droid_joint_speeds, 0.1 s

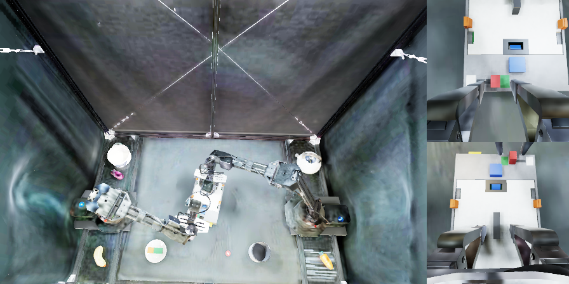R joints -25 34 -15 29 77 -110, 99 17 77, -46 13 -88, 21 98 3, 35. L joints -19 16 14 34 67 -115, -28 68 80, 51 -13 -85, -20 -98 3, 29. Camera -227 6 1251, 45 -1 -89, 2 -100 2

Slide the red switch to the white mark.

[-0.01, 0.02, 0.00, 0.00, 0.00, -0.02, 0.44, -0.02, 0.04, 0.02, 0.01, -0.03, -0.06, 0.53]
